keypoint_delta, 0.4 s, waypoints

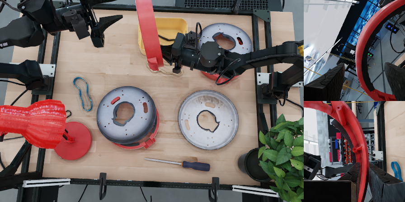R 28 790 355, -93 13 35, 11 99 -7, 8. L -89 597 387, 98 -11 16, 18 86 -48, 47. Camera 1012, 1 98 22, 100 -1 0

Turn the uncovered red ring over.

R588480502524561529536540538 L461499478474577487517609477
